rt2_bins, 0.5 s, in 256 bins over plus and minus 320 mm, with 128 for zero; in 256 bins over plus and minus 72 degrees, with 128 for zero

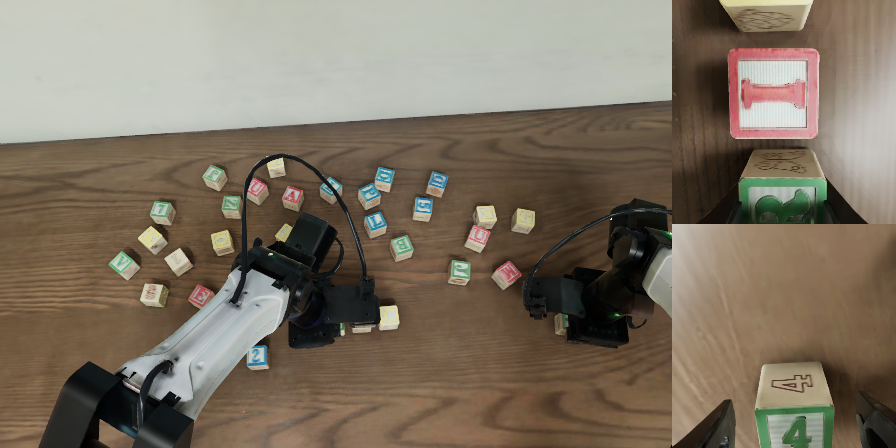R 336 -380 28, -2 1 -100, 97 -23 -2, 56. L 361 -10 16, -2 -33 -94, -100 1 2, 29. Camera 168 -15 749, 45 -2 -89, -7 -100 -1

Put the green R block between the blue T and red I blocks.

0 128 128 127 128 128 128 211 128 128 127 128 128 128 99
